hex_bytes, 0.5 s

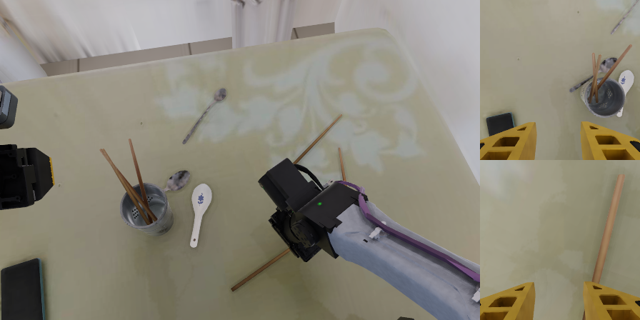R 99 664 139, -6 99 13, 62 14 -77, 30. L -271 395 156, -3 89 45, 99 -2 11, 28. Camera 698, 0 92 40, 100 0 0

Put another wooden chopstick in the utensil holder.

83A83A85A7837B289BAB8800800800800800800B36
